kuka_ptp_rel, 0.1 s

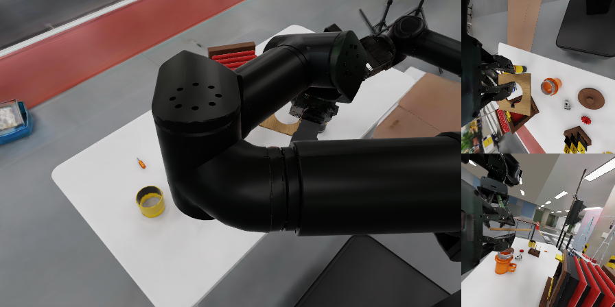R joints -12 -35 11 -98 -103 62 8, 417 -38 238, 27 95 -17, 24 -24 -94, 23. L joints 86 133 82 -132 -75 -47 -34, 357 -2 224, 32 -45 -83, 89 44 11, 24. Camera 73 535 789, 45 -44 -77, -70 -71 0

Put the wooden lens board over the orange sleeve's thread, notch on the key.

R: PTP_REL {A1 -0.11, A2 0.09, A3 0.08, A4 0.05, A5 -0.02, A6 0.00, A7 -0.08}
R: GRIP(22.7)
L: GRIP(0.0)
